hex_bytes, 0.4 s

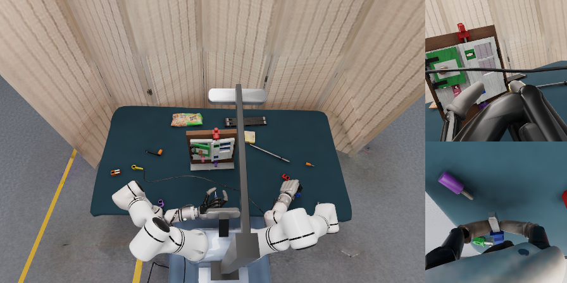R 430 1218 399, 55 82 -13, 17 4 99, 9, tips 14 97 112, 5 112 147, -8 78 94, -25 82 77, -43 76 77. L 33 1044 363, 31 -13 94, 93 24 -27, 32, tips 20 94 119, 44 122 142, 34 75 79, 51 74 70, 61 80 51. Camera 1255, 0 86 51, 100 0 0

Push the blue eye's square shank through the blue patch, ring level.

9A87FB6389DEAE886EFFF8008008008008008008008008008008008008008008007EA7FC7FC8037F08059F4800800800800800800800800800800800800800800800
